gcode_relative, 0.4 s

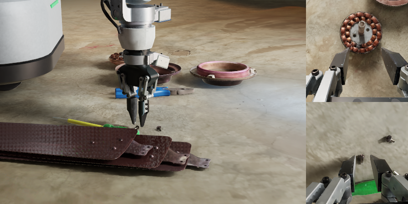R 265 -471 20, 0 0 -100, 71 -70 0, 23. L 217 157 196, 30 -30 -90, -70 -71 0, 45. Camera 228 -1454 363, 7 95 -29, 100 -7 0

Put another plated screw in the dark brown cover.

T1 G91 G1 X-0.9 Y0.6 Z-5.7 A0.1 B0.1 C-0.1 S16.2
T2 G91 G1 X0.0 Y0.0 Z0.0 A0.0 B0.0 C0.0 S46.2
